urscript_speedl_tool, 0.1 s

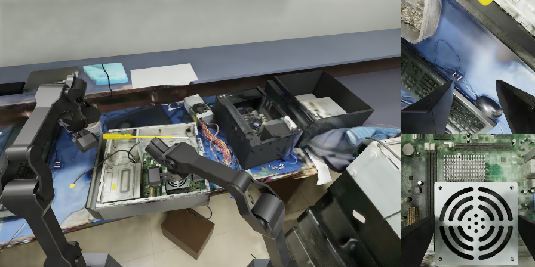R -66 690 410, -7 94 34, 99 1 17, 78. L -423 580 508, -30 93 22, 68 37 -63, 43. Camera 786, 3 74 68, 100 -3 0

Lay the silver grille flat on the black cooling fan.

speedl(in_tool([0.000, 0.000, 0.000, 0.00, 0.00, 0.00]), a=5) # right
rq_move(58) # right
speedl(in_tool([0.000, 0.000, 0.000, 0.00, 0.00, 0.00]), a=5) # left
rq_move(127) # left
